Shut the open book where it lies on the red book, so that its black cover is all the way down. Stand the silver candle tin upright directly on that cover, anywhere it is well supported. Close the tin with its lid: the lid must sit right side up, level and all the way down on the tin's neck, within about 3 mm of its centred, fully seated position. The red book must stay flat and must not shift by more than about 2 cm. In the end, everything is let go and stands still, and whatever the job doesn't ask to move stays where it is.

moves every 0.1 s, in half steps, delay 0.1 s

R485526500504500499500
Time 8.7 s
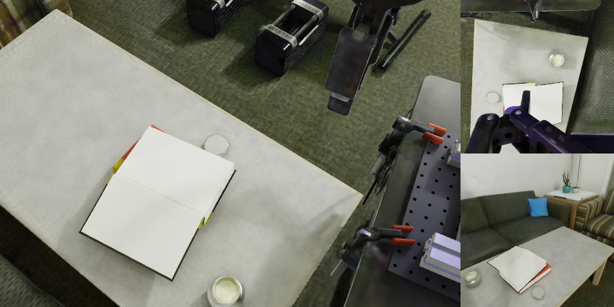C559 R533593325498599487452488413089e649505303

R471552501511498499500
R471554501511498497500
R465568499514498495500
R458574502514500495500
R451584504518500494500
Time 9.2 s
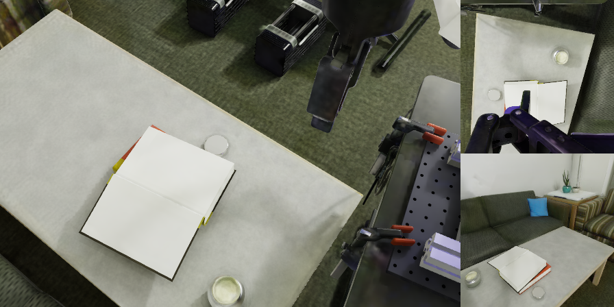C559 R529601325499600492453492412089e643502303

R460568502514500493500
R460572504514500493500
R455574505516500496500
R449580507517500496500
R457566505514500495500
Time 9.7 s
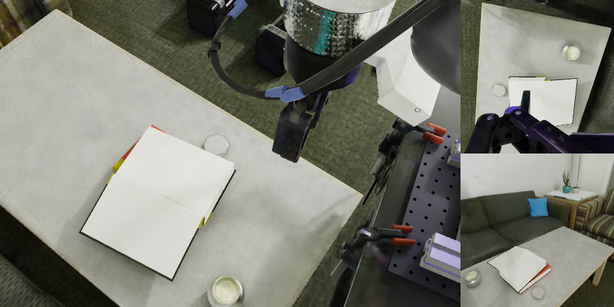C559 R522614324501600501454501411089e629497306

R455570505514500495500
R449572505516500496500
R443580504516500496500
R452568500512500495500
R449572497510500494500
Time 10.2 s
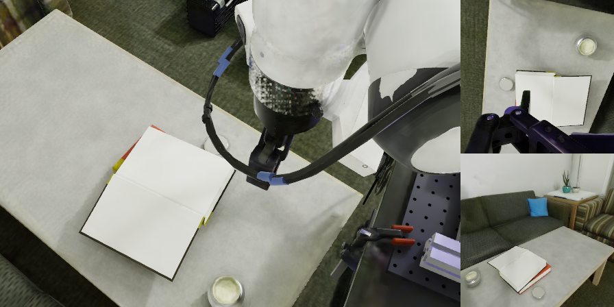C559 R516628325503599512455511411089e611494308

R445576498512500495500
R440584499513500497500
R450570495509502498500
R448576493507502498500
R446578494509502496500
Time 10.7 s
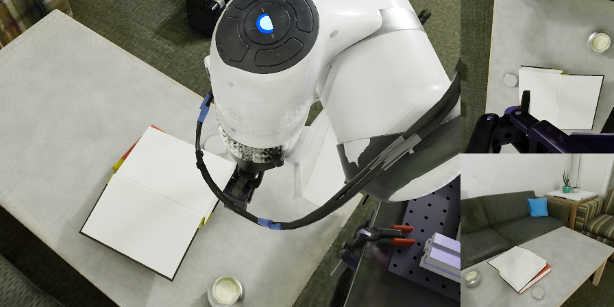C559 R510641326505598521457521412089e592495316

R440586493513502497500
R450574493509502496500
R452578496509502496500
R451580500514502495500
R446586502518502494500
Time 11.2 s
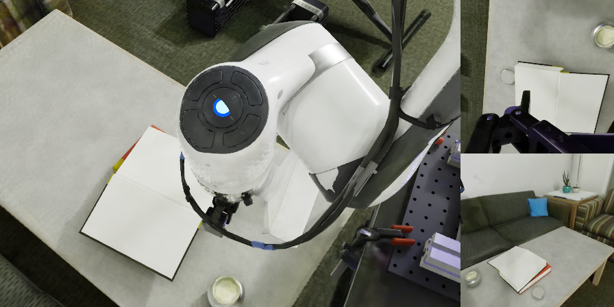C559 R503654324506596527458527413089e573502325

R454572501516502496500
R452576500516502496500
R451580504517500496500
R447588507519500497500
R453572504517500496500
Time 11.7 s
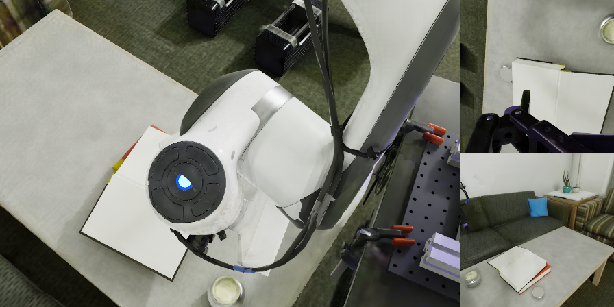C559 R497667323508594535460535415089e558513328

R453578504517500496500
R449580505519500497500
R445586506521500497500
R453572504517500498500
R453576504517500498500
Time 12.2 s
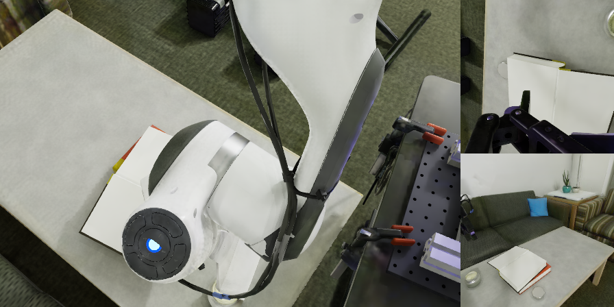C559 R491681323510590543461543418089e545526326

R451580506519500499500
R447586507521500499500
R453572504518500501500
R452576502521498499500
R450578503521498499500
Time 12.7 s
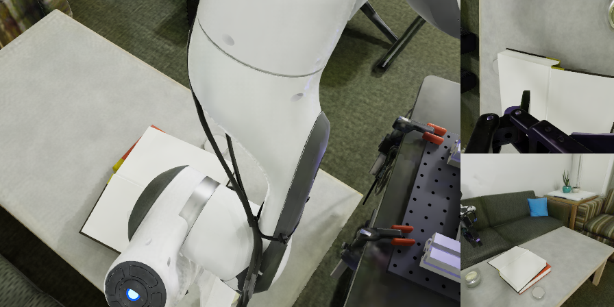C559 R485695322512586549463550422089e536540321

R445586504523498500500
R451572504518498501500
R451576504518498501500
R450578503521498499500
R447582505523498500500
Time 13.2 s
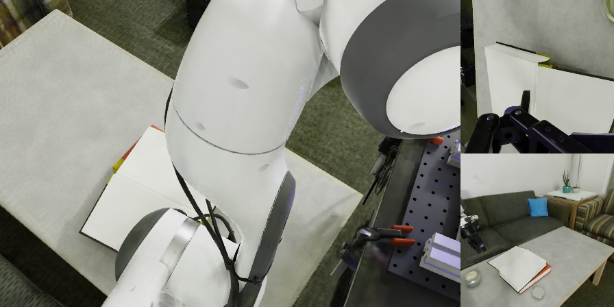C559 R479709321513581557465557426089e530557315

R454570503519498499500
R458566502517498498500
R460556502515498498500
R462548505513498497500
R466540504513500497500
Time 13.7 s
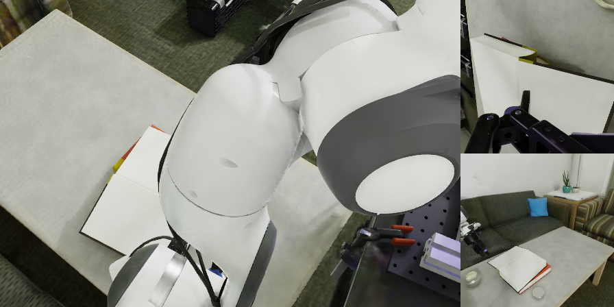C559 R474721320512576564466564431089e529573309

R472534503511500497500
R477528502509500496500
R481522501507500496500
R483518502507500496500
R483516502507500498500
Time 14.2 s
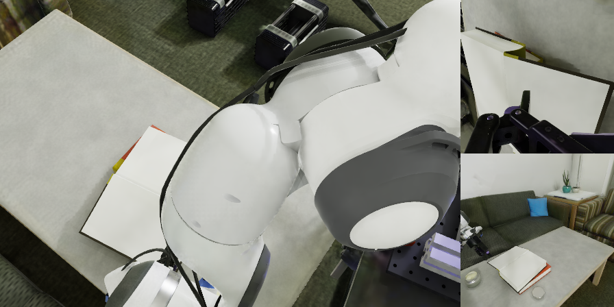C559 R471727320512573567466567434089e529584306

R485514502507500498500
R487510503507500498500
R491504504505502497500
R491500502505502497500
R493496502
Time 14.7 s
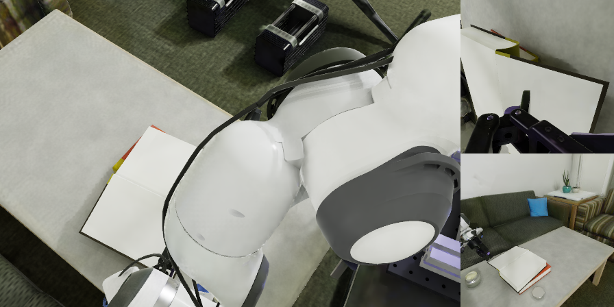C559 R469730320512572569466568435089e530589305

R495494503
R497494503
R497496503
hold
hold
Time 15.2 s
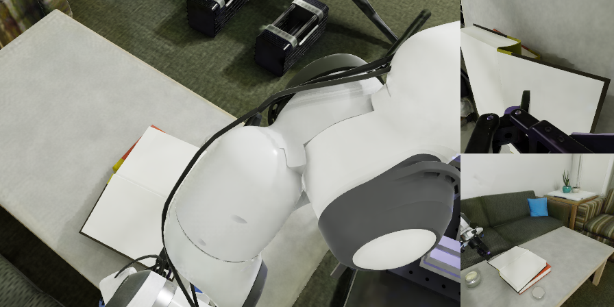C559 R468730320513571570467569436089e531590304

hold
hold
hold
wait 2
R492516514500498500500
R484534531500496500500
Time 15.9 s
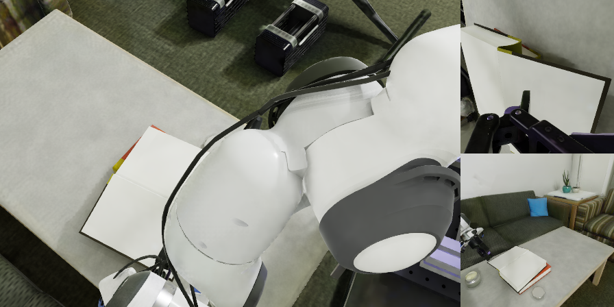C559 R468730321513570570467570436089e531591304

R490542539
R500544541
R504528532
R502510523494498500500
R496482509489498501500
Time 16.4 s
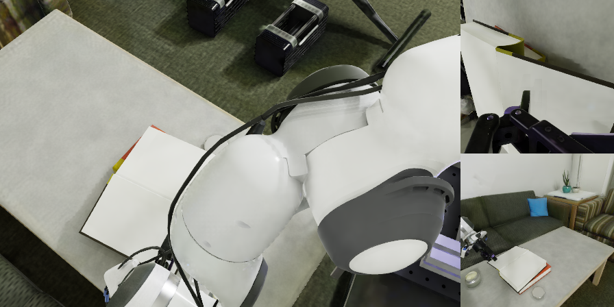C559 R469735327513569572468571437089e532595305

R496462501485500502500
R499432498479502503500
R505408497472506503500
R518384509464508503500
R530366520458512502500
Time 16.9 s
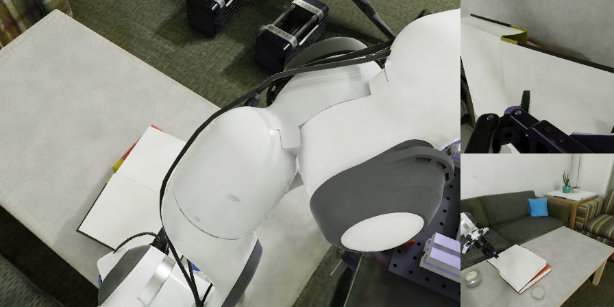C559 R465729328512575565466565432089e530586310

R549356542455512499500
R565352560453512496500
R565388552466508495500
R577402563466508495500
R584412567464506497500
